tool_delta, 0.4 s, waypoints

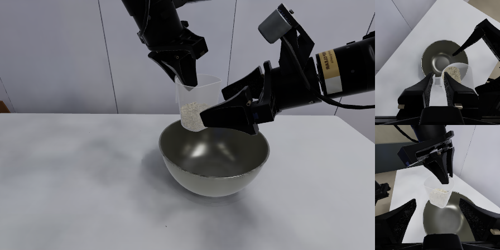R 53 131 297, -83 42 36, 41 3 91, 100. L -3 110 351, 36 90 24, 58 -1 -82, 24. Camera 327, 0 50 87, 100 -1 0

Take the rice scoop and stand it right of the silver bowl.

R499504541499500498500 L500500499500500499476
